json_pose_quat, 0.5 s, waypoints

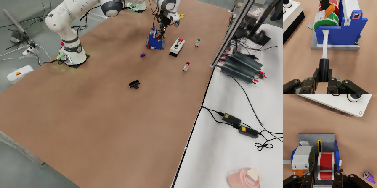R 490 -23 123, -16 -6 -99, 34 -94 0, 34. L 424 157 90, 18 -58 -80, -95 -33 2, 20. Camera 859 -1163 863, -24 55 -80, 88 47 6
{"right": {"position": [0.490, -0.023, 0.123], "rotation": [0.017, 0.981, 0.174, -0.085], "gripper": 0.034}, "left": {"position": [0.424, 0.157, 0.090], "rotation": [0.193, 0.774, -0.548, 0.254], "gripper": 0.020}}

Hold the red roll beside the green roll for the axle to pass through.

{"right": {"position": [0.495, -0.021, 0.115], "rotation": [0.016, 0.982, 0.172, -0.079], "gripper": 0.000}, "left": {"gripper": 0.000}}
